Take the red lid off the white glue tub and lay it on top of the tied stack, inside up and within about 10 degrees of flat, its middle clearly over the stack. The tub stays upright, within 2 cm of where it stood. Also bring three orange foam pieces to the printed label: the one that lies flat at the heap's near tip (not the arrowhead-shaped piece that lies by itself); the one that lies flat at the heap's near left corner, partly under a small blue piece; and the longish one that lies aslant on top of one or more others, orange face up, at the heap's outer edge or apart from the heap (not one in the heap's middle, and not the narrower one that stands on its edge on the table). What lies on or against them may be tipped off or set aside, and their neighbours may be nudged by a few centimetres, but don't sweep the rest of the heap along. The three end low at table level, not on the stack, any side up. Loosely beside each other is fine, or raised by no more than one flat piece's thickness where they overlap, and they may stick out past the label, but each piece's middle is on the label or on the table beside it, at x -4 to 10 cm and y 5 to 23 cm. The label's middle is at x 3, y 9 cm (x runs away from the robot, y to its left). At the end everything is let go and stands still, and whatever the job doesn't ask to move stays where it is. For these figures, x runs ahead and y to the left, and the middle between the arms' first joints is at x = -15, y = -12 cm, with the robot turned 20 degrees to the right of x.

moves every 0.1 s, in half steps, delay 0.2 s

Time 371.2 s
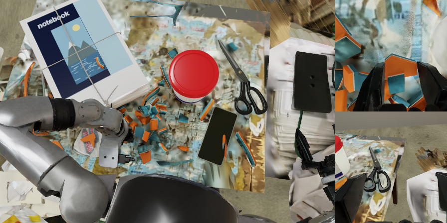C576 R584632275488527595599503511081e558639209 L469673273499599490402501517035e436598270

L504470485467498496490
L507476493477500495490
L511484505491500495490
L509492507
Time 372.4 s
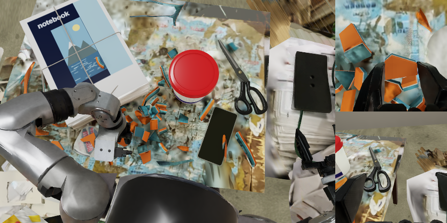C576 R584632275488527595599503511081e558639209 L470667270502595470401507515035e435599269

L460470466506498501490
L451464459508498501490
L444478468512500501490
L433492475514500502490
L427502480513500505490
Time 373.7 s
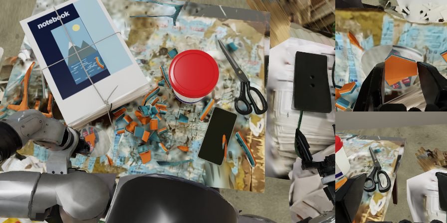C576 R584632275488527595599503511081e558639209 L442665264502599489400503508035e425586248

L479522496
L487520495500500504490
L489520495
L491518495
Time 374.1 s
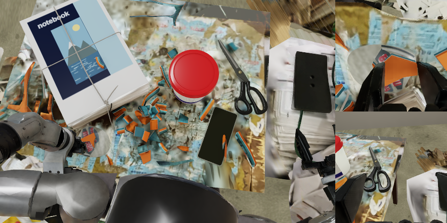C576 R584632275488527595599503511081e558639209 L439668265502600491400502508035e425587248

L491516495
L491516493
L491514493
L491510493
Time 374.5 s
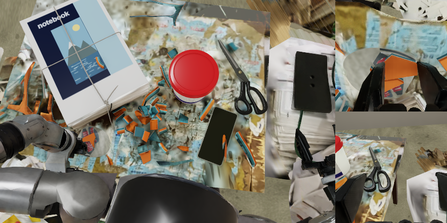C576 R584632275488527595599503511081e558639209 L439671265501600491400502508035e425588250

L491506495
L491504493
L493504493
L493502493
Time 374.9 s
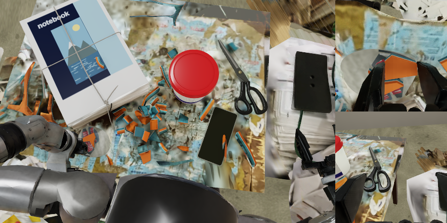C576 R584632275488527595599503511081e558639209 L439672265501600491400502507035e426589251

L493502493
L493502495
L496502496
hold
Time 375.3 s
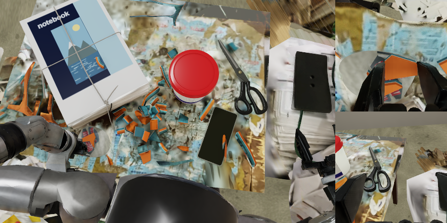C576 R584632275488527595599503511081e558639209 L438672265500600491400501508035e426589251

hold
hold
Le490518479
Le481538460
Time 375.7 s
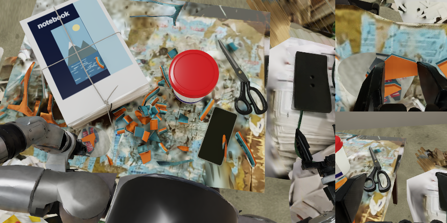C576 R584632275488527595599503511081e558639209 L438673264500600491400501508035e425589250

L496504480492500501490e478556450
L491512453482500502490e483564454
L493510460484502502490e489570457
L496508468486502502490e493578458
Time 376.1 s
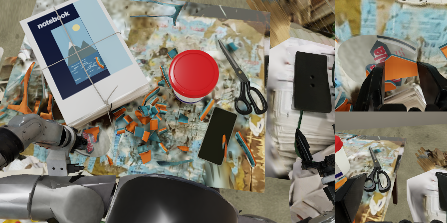C576 R584632275488527595599503511081e558639209 L439671269501600497400502507035e423595244

L501508474488502499490e500588464
L512508483491504495490e509596469
L515506492497506494490e515600476
L514504500500508496490e517584486
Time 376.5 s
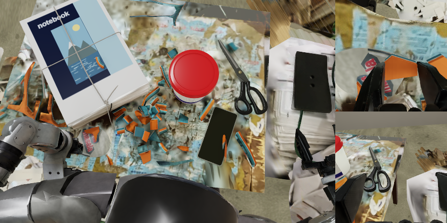C576 R584632275488527595599503511081e558639209 L436672265498600492400498504035e422605238

L513502507502508496490
L511502509504506496490
L509504511506504495490
L507502509506502497490
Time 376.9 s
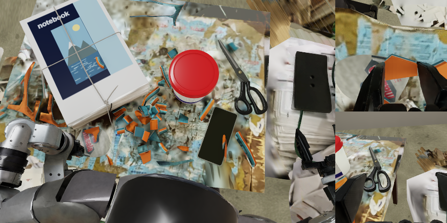C576 R584632275488527595599503511081e558639209 L437672263499599489400499505035e423615235

L503500508
L498500504
L498500504
hold
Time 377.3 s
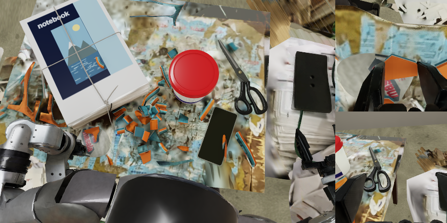C576 R584632275488527595599503511081e558639209 L438673264500600491400501507035e424618235

hold
hold
hold
L500500500500500500517
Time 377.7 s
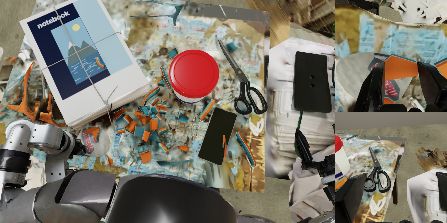C576 R584632275488527595599503511081e558639209 L437673264500600491400501507035e424618235

L500500500500500500517
L500500500500500500512
hold
hold
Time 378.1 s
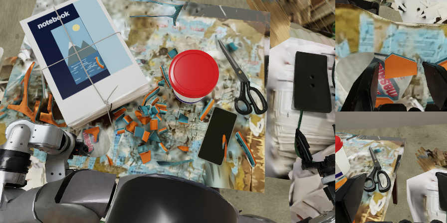C576 R584632275488527595599503511081e558639209 L437673264500600491400501507050e424618235

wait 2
L500480500
L500458500
L516454514508492499478
L534464530518482498478
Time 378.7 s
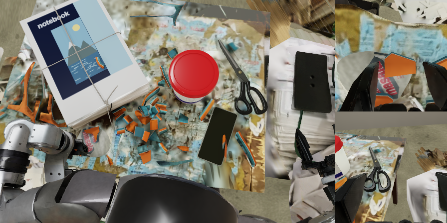C576 R584632275488527595599503511081e558639209 L437671264500600491400500507050e424617235

L541480538522476500488
L536490532520476500500e499494494
L529496527518480500500
L518500514510488501500
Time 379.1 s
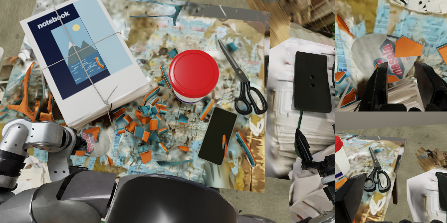C576 R584632275488527595599503511081e558639209 L442665268500600500400500498029e422612234

L514500515508490503500
L512502513508490503500
L512500513508490503500
L509502509508492501500
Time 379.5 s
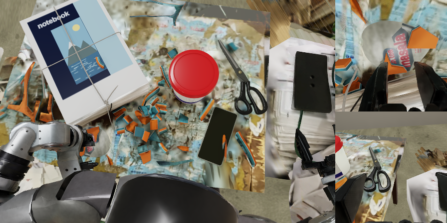C576 R584632275488527595599503511081e558639209 L445665271500600506401501489029e423612234

L509502509506492501500
L509502511506492501500e498492504
L509500511506492503500e497488506
L507500507506494503500
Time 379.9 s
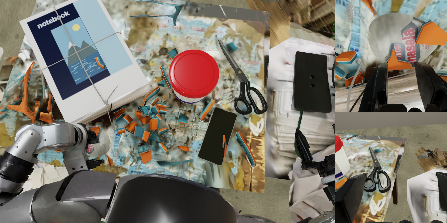C576 R584632275488527595599503511081e558639209 L448664273500599511401501484029e423613234

L504502504
hold
hold
hold
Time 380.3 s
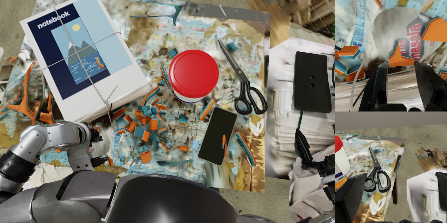C576 R584632275488527595599503511081e558639209 L449664274498599514402501481029e423612235

hold
hold
hold
hold
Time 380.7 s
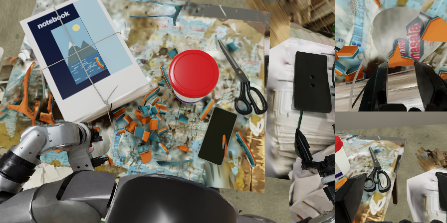C576 R584632275488527595599503511081e558639209 L449664274498599514402500481029e423612234

L500512500
L500526500
L498536502
L498538502
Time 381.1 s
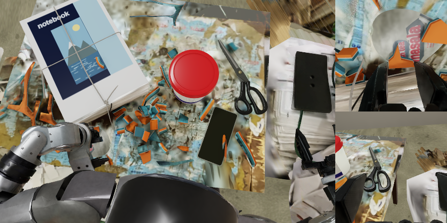C576 R584632275488527595599503511081e558639209 L449666274498599514402501481029e423613234

L498534500
L498528498
L498518500
L498512500
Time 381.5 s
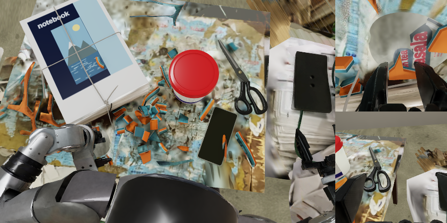C576 R584632275488527595599503511081e558639209 L449672274498599514402501481029e424616235

L500506500500502500478
L500502500500502500478
L504502500500500496490
L504502500
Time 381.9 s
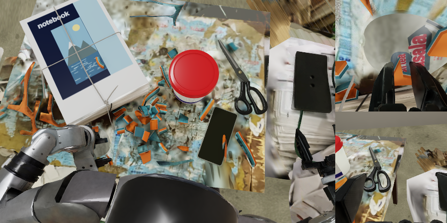C576 R584632275488527595599503511081e558639209 L448673274496599514402499481012e424617235

L504502500
L504502500
L504502500
L503498494498496498500
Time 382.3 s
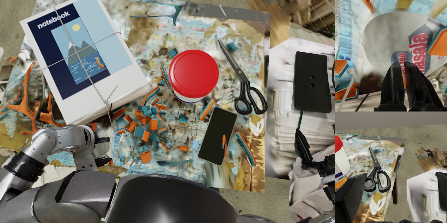C576 R584632275488527595599503511081e558639209 L448673275497599515402499481005e424617234

L503496490498490498500
L502496486498486498500
L500496486500484498500
L499496488502484498500
L499498490502484500500
L500500500500500500500
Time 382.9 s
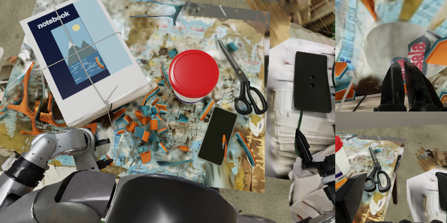C576 R584632275488527595599503511081e558639209 L448673272497599513404501473005e424618232

L500500500500500500500
hold
hold
hold
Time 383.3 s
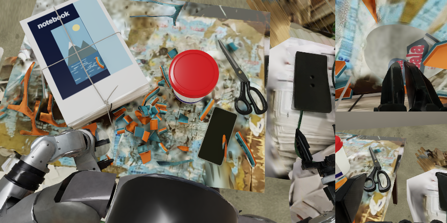C576 R584632275488527595599503511081e558639209 L448673271496599513405501469005e425618230

L500500500500500500536
L500500500500500500536
L500500500500500500522
hold
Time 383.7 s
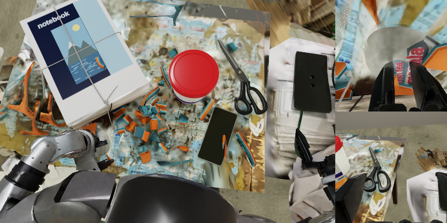C576 R584632275488527595599503511081e558639209 L448673271497599513405501469027e425618230

hold
hold
hold
hold
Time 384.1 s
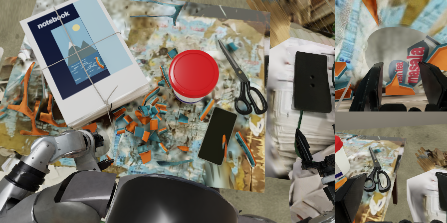C576 R584632275488527595599503511081e558639209 L448673271497599513405501469040e425618230

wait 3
L499484506504496504500
L499468510509492505500
L497470525519484508514
L494482535527478511514
L489494542532474514508
L488498540532474516500e513530494
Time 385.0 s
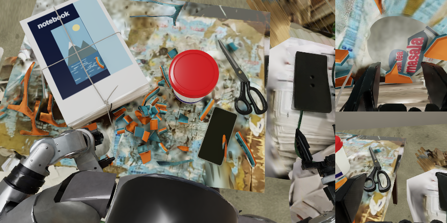C576 R584632275488527595599503511081e558639209 L448670274493598520407500463049e425619229

L486510534522482514500e508520503
L487520530513490509500
L490522519504496504500
L493518511
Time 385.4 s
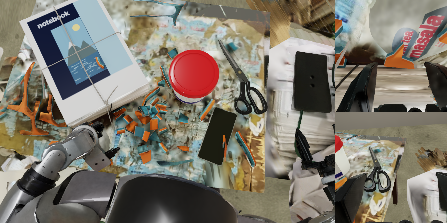C576 R584632275488527595599503511081e558639209 L446670280481592533413500451053e428623228

L497510506
L498506504
L500502504502502502480
L500502502502502502480
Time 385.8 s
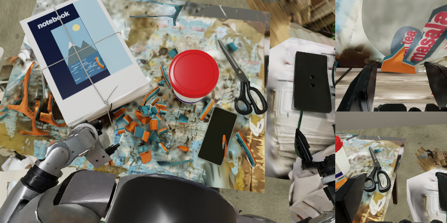C576 R584632275488527595599503511081e558639209 L444673282479592533414499449053e428625229

L502500502502502500489
L504500502500502498495
L504500502500500498495
L502500502500500498495
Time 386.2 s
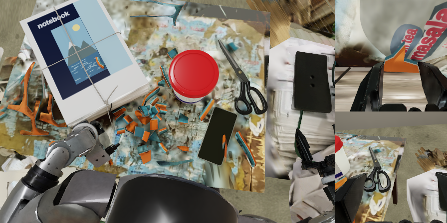C576 R584632275488527595599503511081e558639209 L444673282478591534414499449038e428625229

L501500492500500500505
L502496486
L502496482
L500496482
L498496486
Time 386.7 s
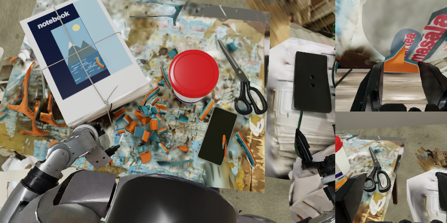C576 R584632275488527595599503511081e558639209 L444673281480592534414500449038e428625228

L499496490
L499498492
L499498490
L499498488e499488488
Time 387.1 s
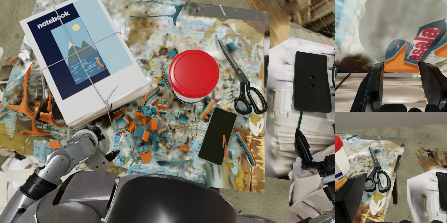C576 R584632275488527595599503511081e558639209 L445673278480592534414500450038e429624225

L499498492
hold
hold
hold
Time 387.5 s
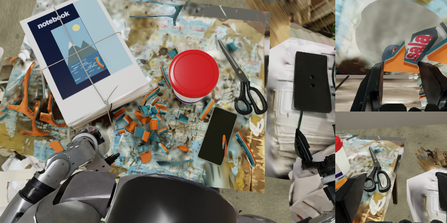C576 R584632275488527595599503511081e558639209 L445673276479592534414500449038e429623223

hold
hold
hold
hold
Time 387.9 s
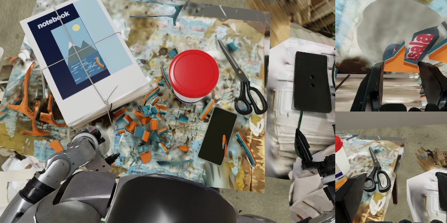C576 R584632275488527595599503511081e558639209 L445673276479591535414500449038e429623223

L500500500500500500514
L500500498500500500513
L500500500500500500508
hold
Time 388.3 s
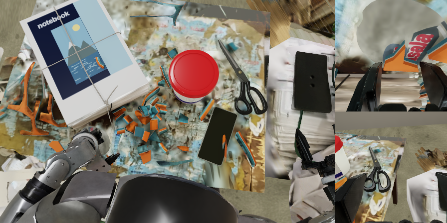C576 R584632275488527595599503511081e558639209 L445673276479591535414500449046e429622223

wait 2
L500478500
L500456500
L523452493487504493500
L547460487474506487500
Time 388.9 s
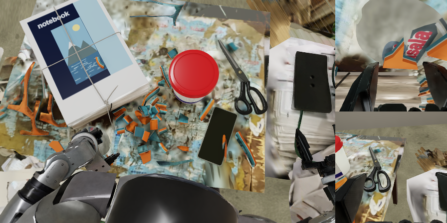C576 R584632275488527595599503511081e558639209 L444671276479591535413499450050e428622224

L562474477464508482500
L565486466460508480500e483478576
L568496460458508481500e487476580
L568502458456508483500
